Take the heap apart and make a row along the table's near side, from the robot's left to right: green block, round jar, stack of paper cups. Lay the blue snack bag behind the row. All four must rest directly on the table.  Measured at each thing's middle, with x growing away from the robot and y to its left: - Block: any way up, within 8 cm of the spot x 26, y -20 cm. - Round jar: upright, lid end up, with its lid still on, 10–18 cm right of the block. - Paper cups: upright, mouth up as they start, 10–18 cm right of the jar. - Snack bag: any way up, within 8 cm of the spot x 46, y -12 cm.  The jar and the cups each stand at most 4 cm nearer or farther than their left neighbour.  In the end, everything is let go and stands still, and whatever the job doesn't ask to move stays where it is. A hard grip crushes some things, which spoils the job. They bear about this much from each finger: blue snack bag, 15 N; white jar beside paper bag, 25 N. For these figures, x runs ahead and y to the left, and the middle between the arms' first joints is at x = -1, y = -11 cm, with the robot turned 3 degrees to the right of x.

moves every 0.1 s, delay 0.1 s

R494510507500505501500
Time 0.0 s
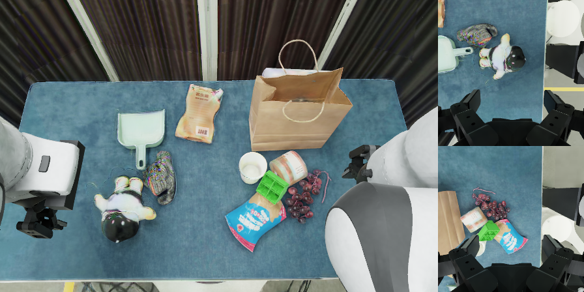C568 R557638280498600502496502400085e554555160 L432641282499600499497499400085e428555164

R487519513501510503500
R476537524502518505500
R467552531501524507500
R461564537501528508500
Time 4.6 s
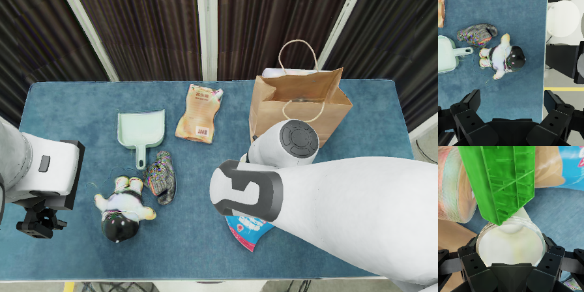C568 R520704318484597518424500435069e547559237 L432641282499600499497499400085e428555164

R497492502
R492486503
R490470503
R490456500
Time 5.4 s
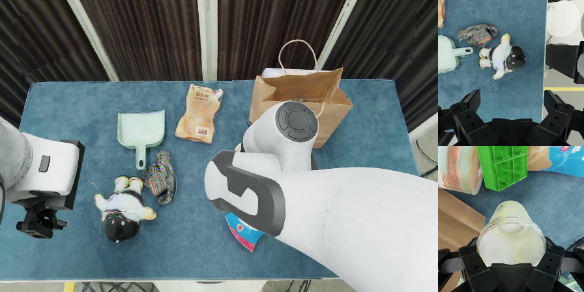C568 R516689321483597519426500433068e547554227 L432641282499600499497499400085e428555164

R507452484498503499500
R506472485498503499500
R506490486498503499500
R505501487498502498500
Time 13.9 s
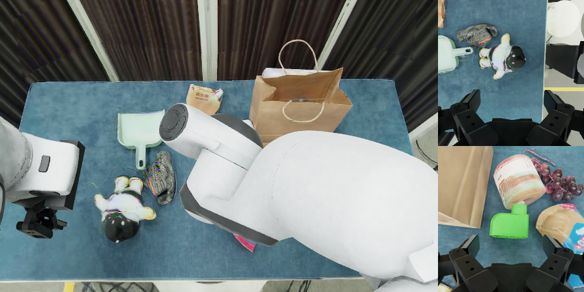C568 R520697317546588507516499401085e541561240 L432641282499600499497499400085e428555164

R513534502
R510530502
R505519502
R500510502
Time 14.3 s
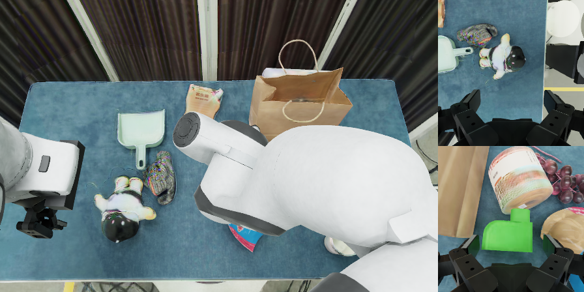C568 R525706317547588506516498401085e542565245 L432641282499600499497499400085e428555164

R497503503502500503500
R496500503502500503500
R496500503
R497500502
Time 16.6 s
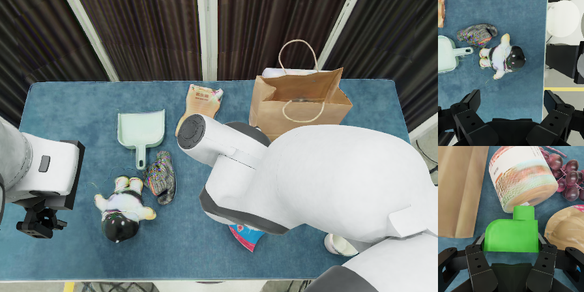C568 R525707318544589508516501401059e542565244 L432641282499600499497499400085e428555164

R482443480499503499460
R477451459498511499490
R474465440497520500490
R473485422497528500490
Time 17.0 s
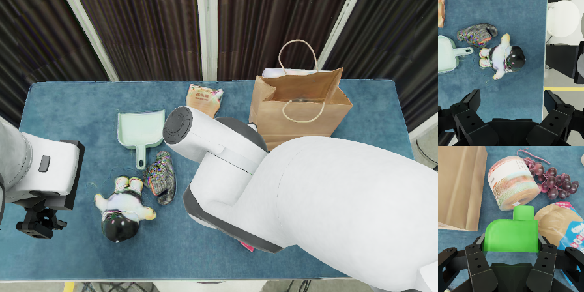C568 R520694313545589506509502400059e542559236 L432641282499600499497499400085e428555164

R473500413498534500490
R473509411498537500490
R474511411498538500490
R475511416498537500490
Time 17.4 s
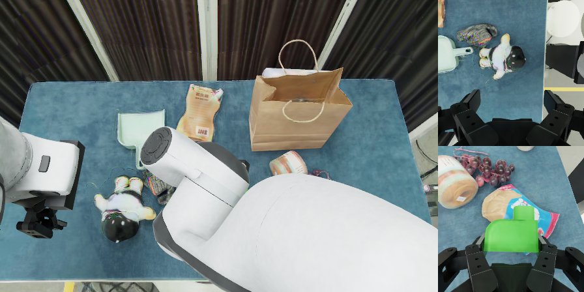C568 R511694289543590490476501403059e539555228 L432641282499600499497499400085e428555164

R476510421498535499490
R481514440499526499490
R486519456499518500490
R490523475499510501490
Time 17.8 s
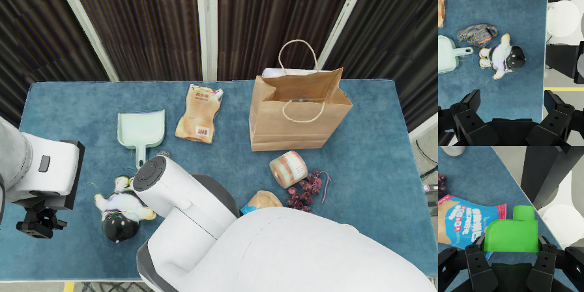C568 R505698268540589477447501415059e538554224 L432641282499600499497499400085e428555164

R491525486499506502490
R490526492498504502490
R490527496498503502490
R492521499
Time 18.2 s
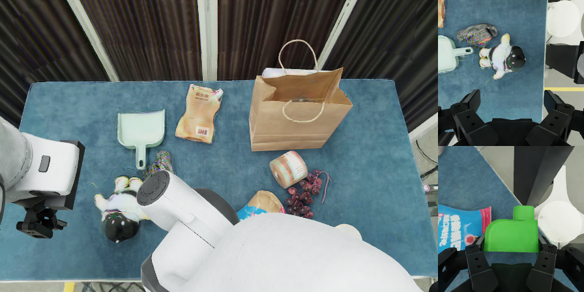C568 R505703263538589475442501419059e537555226 L432641282499600499497499400085e428555164

R493515501
R493509502
R492506503
R492504503
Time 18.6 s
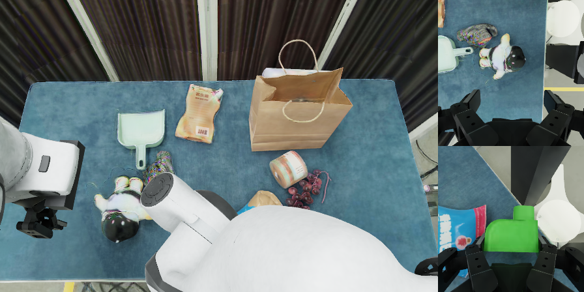C568 R505707262537589473441500419059e536557229 L432641282499600499497499400085e428555164

R493504503
R495504502
R497503501
R499502501
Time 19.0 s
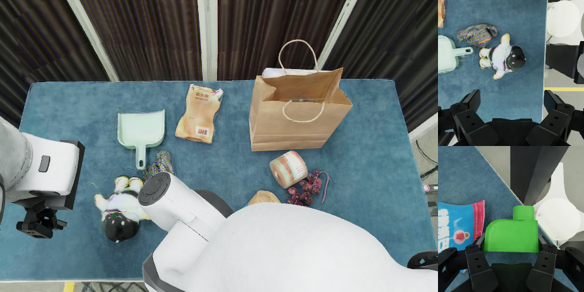C568 R503708262536589473441500419059e535557230 L432641282499600499497499400085e428555164

hold
hold
hold
R500500500500500500527
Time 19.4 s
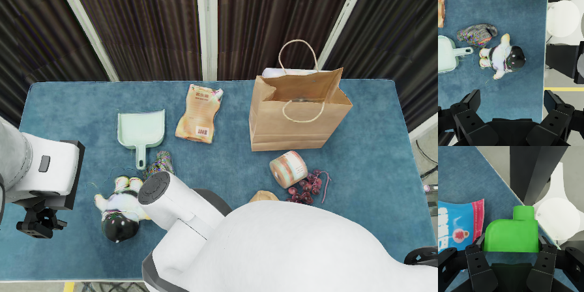C568 R503708263536589473441500419059e535558231 L432641282499600500497499400085e428555164

R500500500500500500527
R495487504500500500527
R490474507500500500519
R491460511501500501510
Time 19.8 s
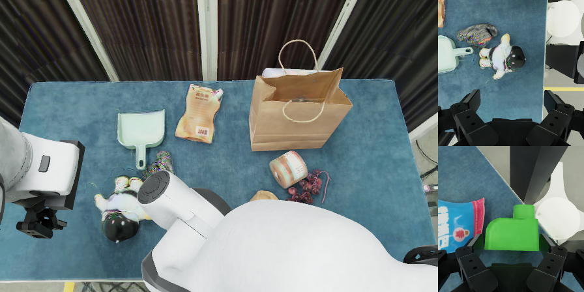C568 R502708264536589473441500419080e535557230 L432641282499600500497499400085e428555164

R493447511502501503500
R520452507507502510500
R547461503512503517500
R573473498516505521500
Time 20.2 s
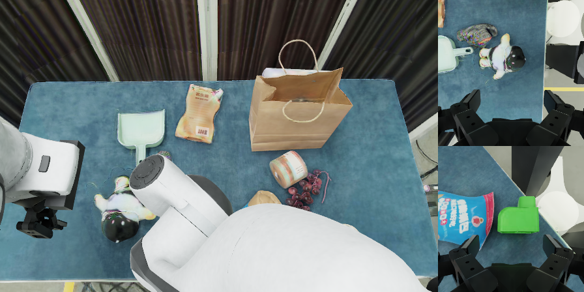C568 R500698269531592477439501421085e538554224 L432641282499600500497499400085e428555164

R590482495519506523500
R591493492519506521500
R584501491518505519500
R564516490514502513500
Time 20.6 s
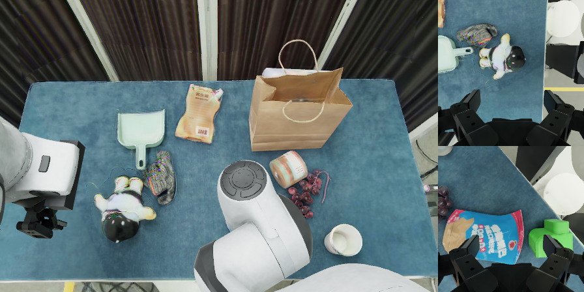C568 R522695272509599490434498425085e547548207 L432641282499600500497499400085e428555164

R547528492509501507500
R527523493505500503500
R513516495
R506508497
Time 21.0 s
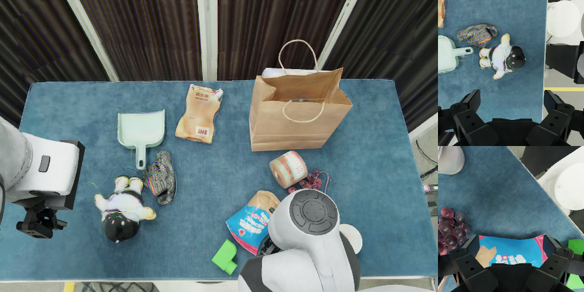C568 R535701271501600499431500427085e550548205 L432641282499600500497499400085e428555164

R504502498
R504499499
R504498499
R504498498
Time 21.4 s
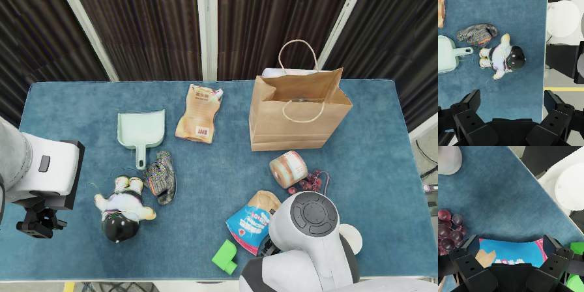C568 R536703271500600500432500427085e550548208 L432641282499600500497499400085e428555164

R503499498
R502499497
R500499497
R499498497
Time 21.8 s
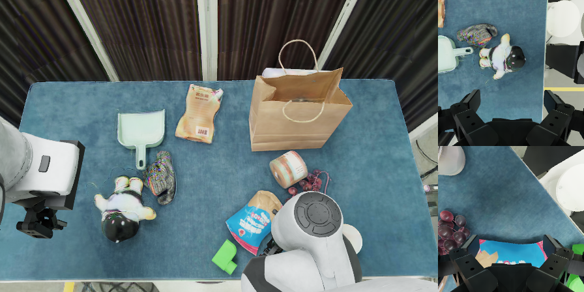C568 R537703271500600500432500426085e550548208 L432641282499600500497499400085e428555164

R499498498
R500498499
hold
hold
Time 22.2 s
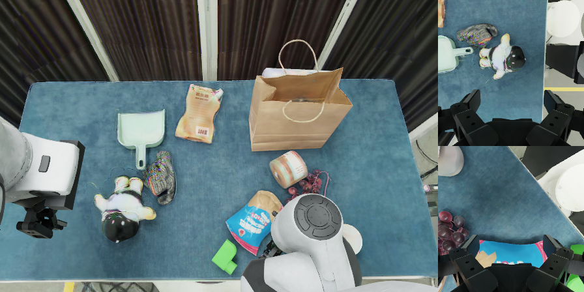C568 R537703270500600500432500426085e550548207 L432641282499600500497499400085e428555164

hold
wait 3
R501512500499499500500
R503524500
R503534500
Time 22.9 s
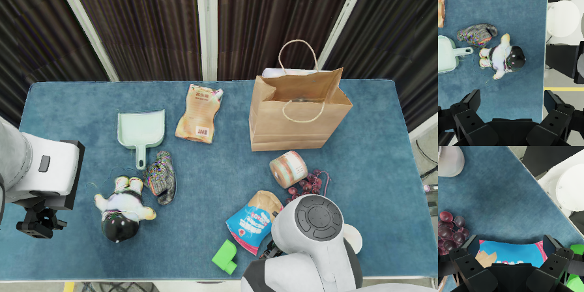C568 R537703270500600501432501426085e550548208 L432641282499600500497499400085e428555164

R502543499
R495539504
R488533510
R480523518
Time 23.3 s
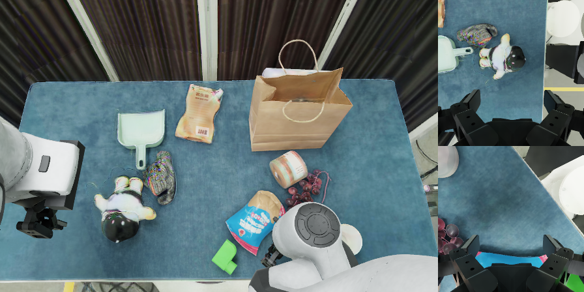C568 R538711269500600501434501425085e550551219 L432641282499600500497499400085e428555164

R476515524
R472511528
R470509529
R466509531
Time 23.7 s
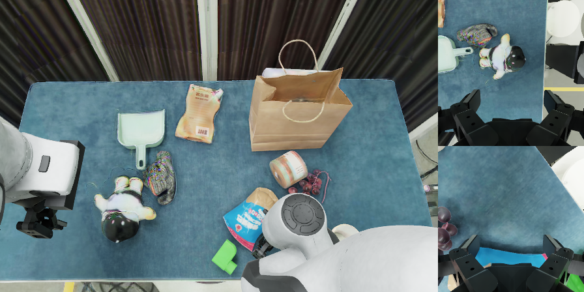C568 R532713275499600502434501425085e548553226 L432641282499600500497499400085e428555164

R463509533498502499500
R460509534497503499500
R459510535497503499500
R460511535497503499500
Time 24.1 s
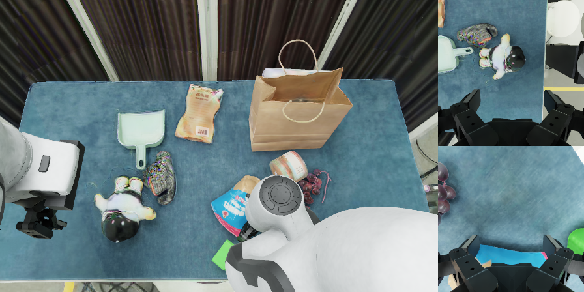C568 R523713284499600502434501425085e545555229 L432641282499600500497499400085e428555164

R460512535497503499500
R464513531497503499500
R467514528497503499500
R477514518497503499500
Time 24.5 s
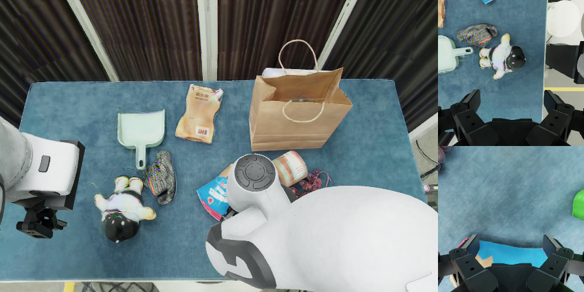C568 R513712293499600503433501426085e541558233 L432641282499600500497499400085e428555164

R485514511497503499500
R492514505497502499500
R495513502497502498500
R495513501497502498500
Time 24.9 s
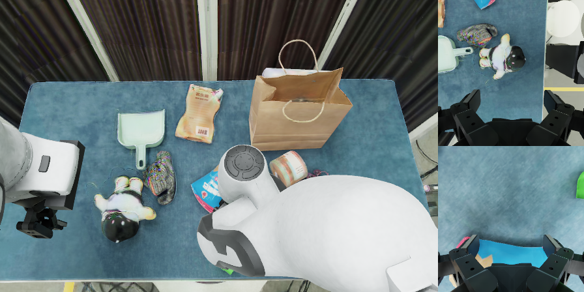C568 R510713297499600502433501426085e540559236 L432641282499600500497499400085e428555164

R495513501497502498500
R496512500497502499500
R497512500
R498510499
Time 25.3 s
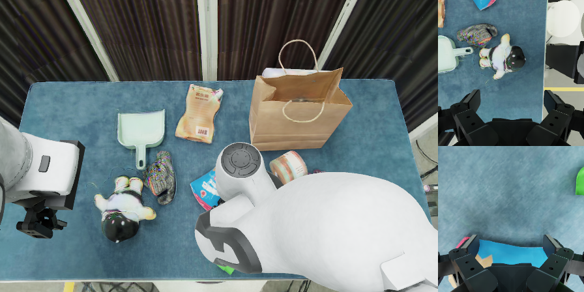C568 R509713297499600501432500427085e539560237 L432641282499600500497499400085e428555164

R498509499
R499508499
R499508499
R499508499
R499508499
R499508499
R499508499
R499507499
R499507499
R499507499
R499507499
R499507499
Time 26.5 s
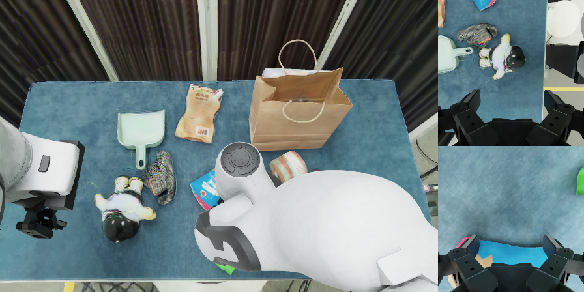C568 R509714297499600501432500427085e539560237 L432641282499600500497499400085e428555164

R499506499
R499506499
R499493499
R500479498
R503459496
R506441494500499499500
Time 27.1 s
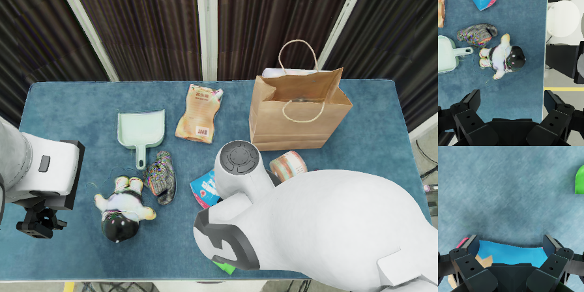C568 R509713297500600499431499428085e539560236 L432641282499600500497499400085e428555164

R513435497499491494500
R520436499497483489500
R526453503495475483500
R528469507493470479500
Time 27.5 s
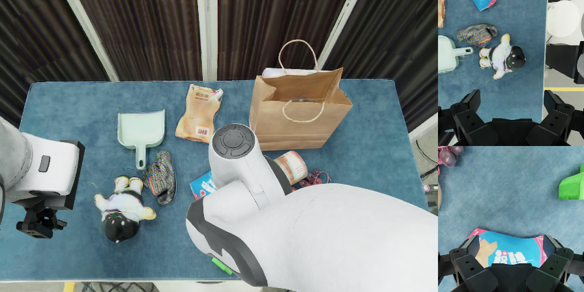C568 R510699297506600495436500423085e542554227 L432641282499600499497499400085e428555164

R527484511492468476500
R525492514491467475500
R522496517491466475500
R522497519490466475500
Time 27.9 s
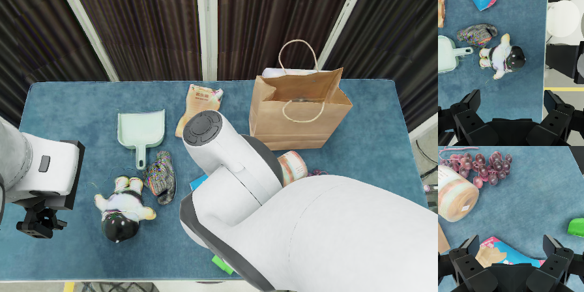C568 R518693298531595493463505407085e541554226 L432641282499600499497499400085e428555164

R522497520490466475500
R522496521489467475500
R522495522489467475500
R522494522489466474500
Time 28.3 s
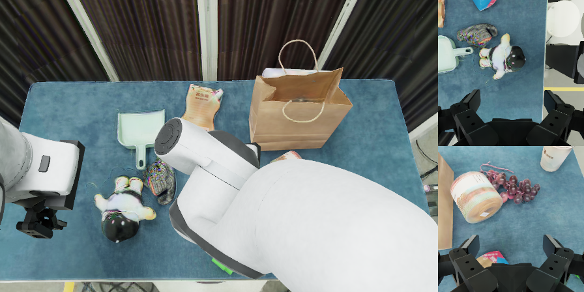C568 R524693302555584498496500400085e537558232 L432641282499600499497499400085e428555164

R522494522490466474500
R522493522490466474500
R525496525490468475500
R528498528490469476500
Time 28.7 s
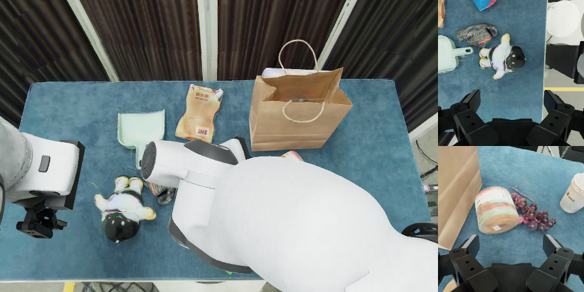C568 R529693307573568511527487404085e533561236 L432641282499600499497499400085e428555164

R531506531492477482500
R533512532495484487500
R525508525497491492500
R515503519498494496500
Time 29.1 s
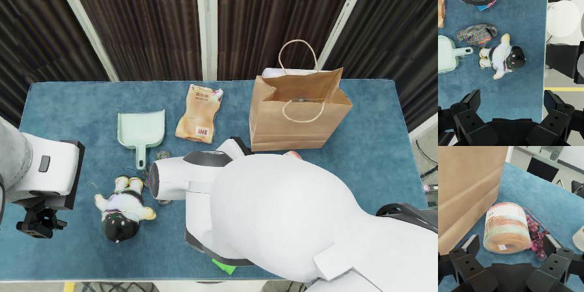C568 R538696313580555523542475413085e530565240 L432641282499600499497499400085e428555164

R505499513499495499500
R501495510499496500500
R501494509499496500500
R501495508499496500500
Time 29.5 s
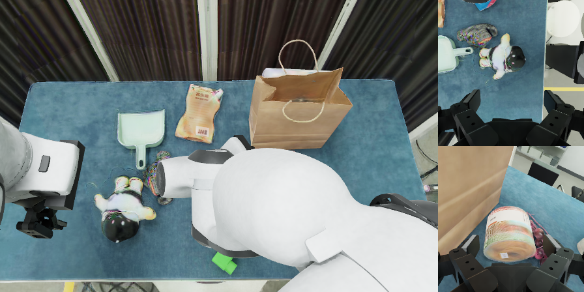C568 R540698315581553524543472414085e529567243 L432641282499600499497499400085e428555164

R502495506
R502497504
R502497501
R502497500
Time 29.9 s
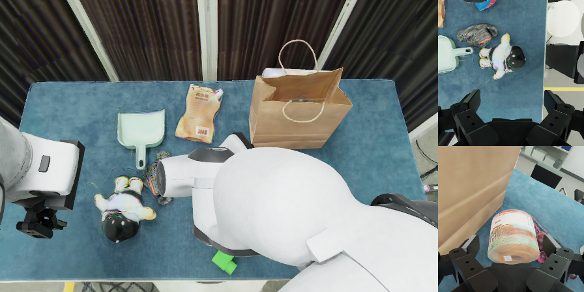C568 R540697317581553526546472416085e530567243 L432641282499600499497499400085e428555164

R501497499
R501498498
R501499497
R501500497
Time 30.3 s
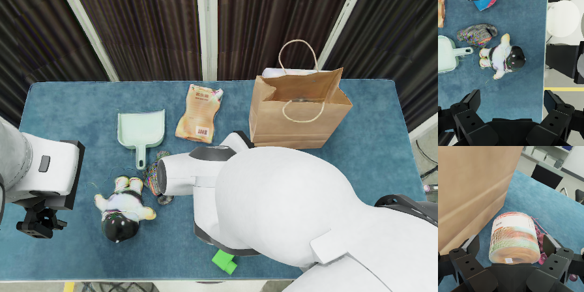C568 R540696318580554526546472416085e530567242 L432641282499600499497499400085e428555164

R501501497
R500500498
R500500499
hold
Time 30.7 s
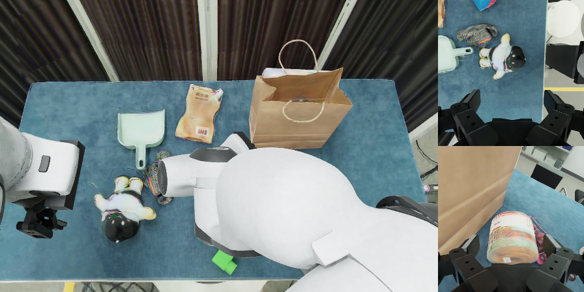C568 R540697317580554526546472416085e530566242 L432641282499600499497499400085e428555164

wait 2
R506504502
R513507504499499499500
R518512505
R520515505498499499500
R517519504
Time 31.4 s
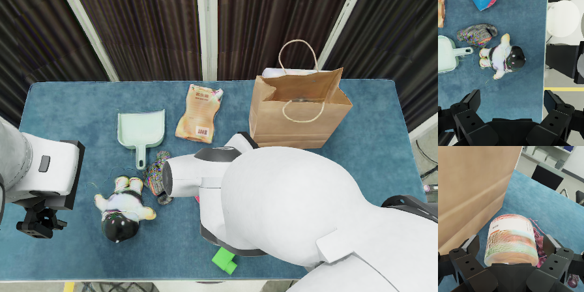C568 R543697318580554527547471417085e531566243 L432641282499600499497499400085e428555164

R513522503498499499500
R509524501
R506524500
R505524500
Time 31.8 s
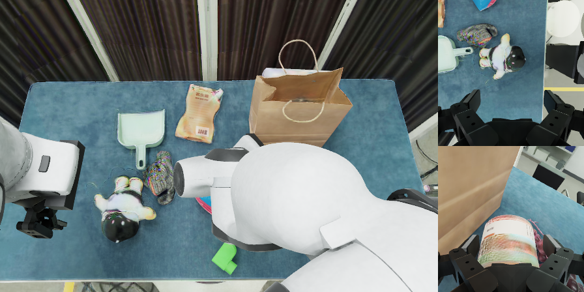C568 R548701318580554526548469418085e532568245 L432641282499600499497499400085e428555164

R505524500
R504520501
R503516502
R502511503
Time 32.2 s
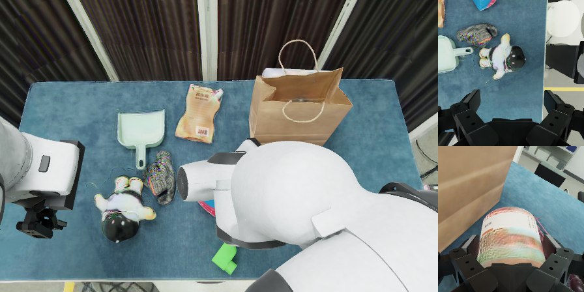C568 R549705317580554526549468419085e531570247 L432641282499600499497499400085e428555164

R501509504
R500507505
R499505504
R499503504
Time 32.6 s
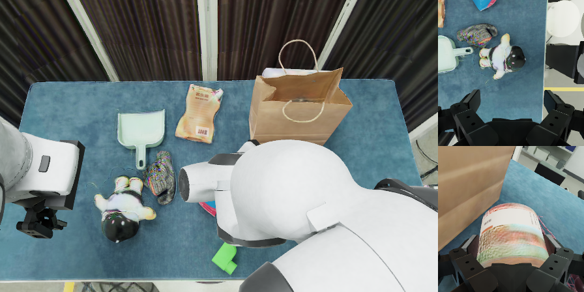C568 R549707317580554526548469418085e531571248 L432641282499600499497499400085e428555164

R499501502
hold
hold
hold
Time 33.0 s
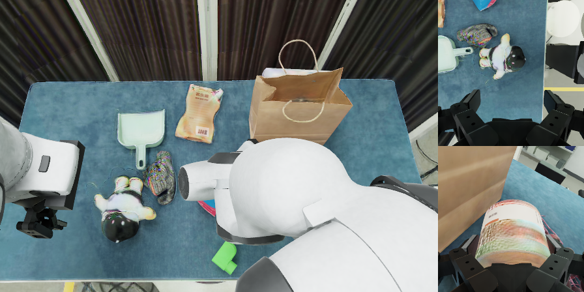C568 R549708318580554526547469417085e530572249 L432641282499600499497499400085e428555164

hold
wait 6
R500498499500500499460
R500498499500500499460
R500498499500500499460
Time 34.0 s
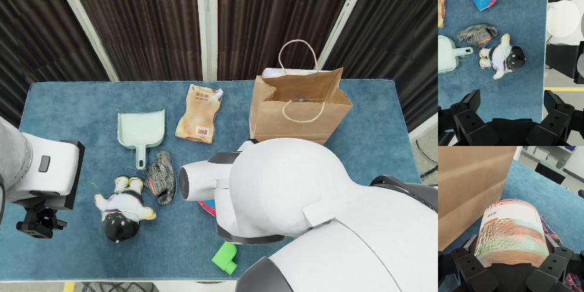C568 R549708318580554526547469417081e530572249 L432641282499600499497499400085e428555164

R500498499500500499460
R501484497500500499460
R503470494500500500460
R504454489499500502490
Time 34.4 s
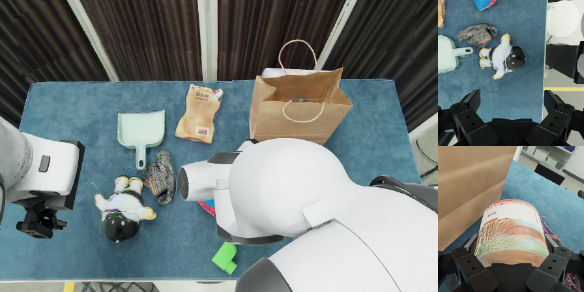C568 R549707318581553526547469417080e531571248 L432641282499600499497499400085e428555164

R505441483497500504490
R502444470492501513490
R499452458487502522490
R495469449483502531490
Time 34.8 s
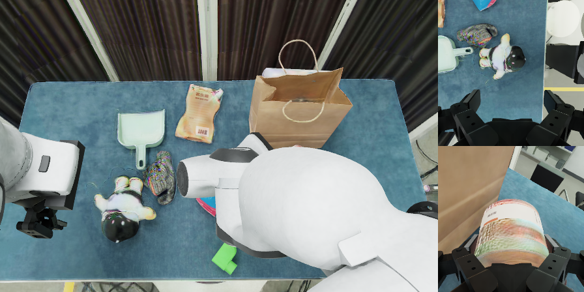C568 R549695315578557525548470418080e535563239 L432641282499600499497499400085e428555164

R494481446482502537490
R492489445481502539490
R490492446482501540490
R489496449483501540490
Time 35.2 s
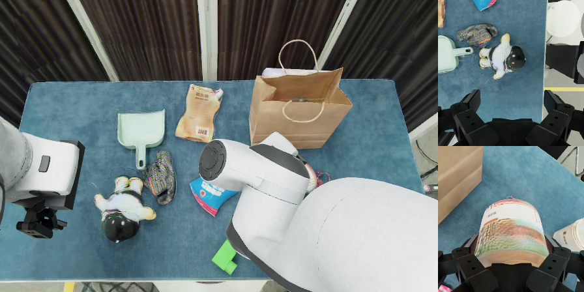C568 R547691301555583508554472421080e545553223 L432641282499600499497499400085e428555164

R488498451484501540490
R488503453485501540490
R488506456486501540490
R488509458487501539490
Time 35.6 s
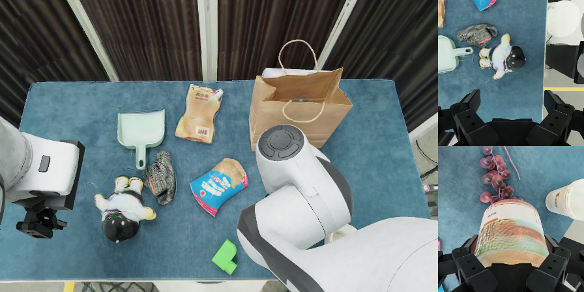C568 R543692286519597487561478424080e551549212 L432641282499600499497499400085e428555164

R488511460487501539490
R487512461487501538490
R486513461486502538490
R488519471489501531490
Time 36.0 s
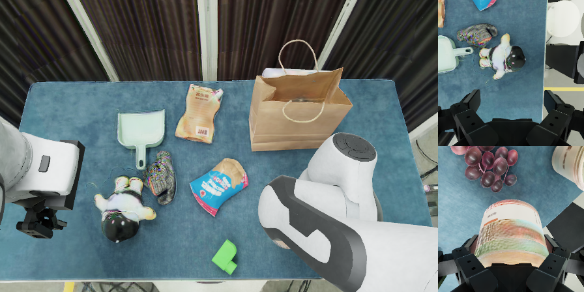C568 R539696272480593471565490425080e554549212 L432641282499600499497499400085e428555164

R491526479492501523490
R495529489496500514490
R497528497498500508490
R498525503500500505490
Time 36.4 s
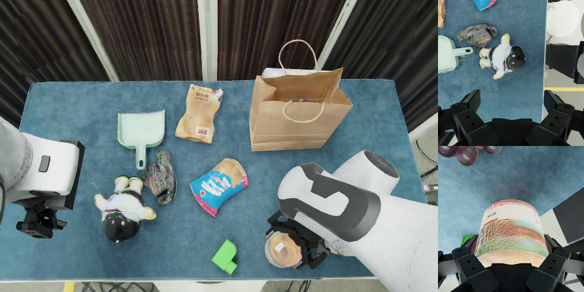C568 R537702263460584462566498425080e553551220 L432641282499600499497499400085e428555164

R499523509501501503490
R500517511502501502490
R500512511503501501490
R501507511503501501490
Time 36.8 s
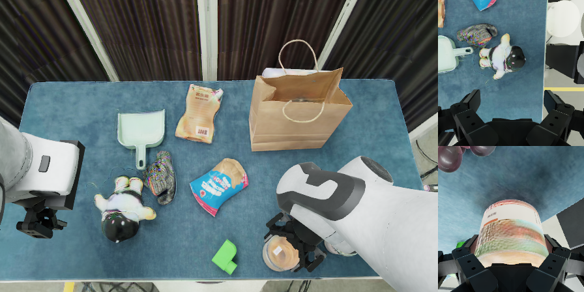C568 R536708262458582460566497425080e552554227 L432641282499600499497499400085e428555164

R500504510504501501490
R500503510504501501490
R500503510504501501490
R501503508
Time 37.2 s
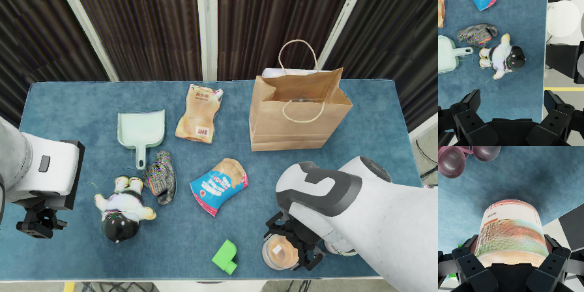C568 R536709263458582462566498425080e551554229 L432641282499600499497499400085e428555164

R501502505
R501502502
hold
hold
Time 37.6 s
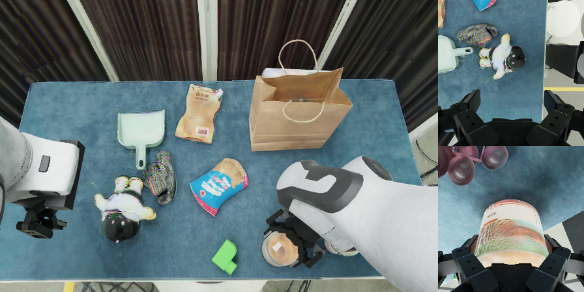C568 R536709264457583464565500424080e551554229 L432641282499600499497499400085e428555164

hold
hold
R500500500499500500514
R500500500499500500505
